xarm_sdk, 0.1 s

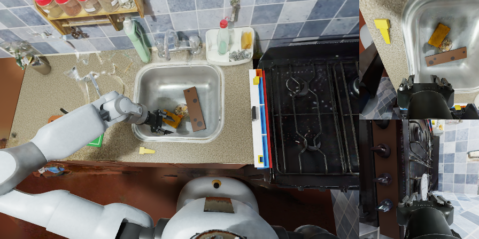R 180 -639 434, 96 0 -29, 29 0 96, 30. L 365 187 466, -1 -48 -88, 100 -5 1, 50. Camera 148 7 1363, 26 16 -95, 3 -99 -16
right.set_servo_cartesian([180.1, -639.0, 434.5, 107.0, -0.1, 89.8])
right.set_gripper_position(248)
left.set_servo_cartesian([365.0, 186.8, 466.1, 179.0, 28.8, 86.7])
left.set_gripper_position(415)

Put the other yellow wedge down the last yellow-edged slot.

right.set_servo_cartesian([179.9, -638.9, 434.3, 107.0, -0.1, 89.8])
right.set_gripper_position(242)
left.set_servo_cartesian([353.9, 205.6, 468.1, 179.2, 27.7, 86.7])
left.set_gripper_position(421)
